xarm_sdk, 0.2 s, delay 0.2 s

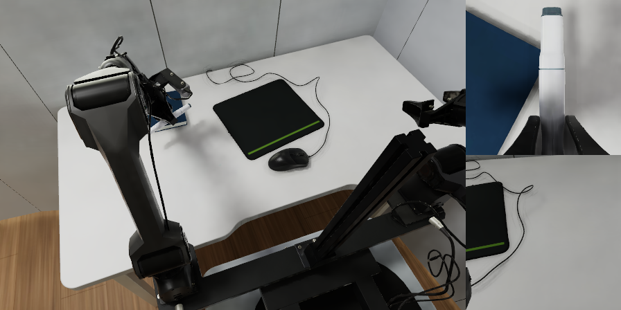R 110 -312 246, 86 0 -52, -2 -100 -4, 100. L 408 229 82, 14 -32 -94, -91 -42 1, 15. Camera -196 231 714, 54 -17 -82, -32 -95 -1
right.set_servo_cartesian([110.1, -311.9, 245.5, -175.5, -58.8, -5.1])
right.set_gripper_position(850)
left.set_servo_cartesian([407.8, 229.3, 82.1, 179.3, -20.2, -64.9])
left.set_gripper_position(129)

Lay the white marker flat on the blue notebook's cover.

left.set_servo_cartesian([506.3, 277.9, 67.7, 179.6, -19.5, -66.0])
left.set_gripper_position(0)
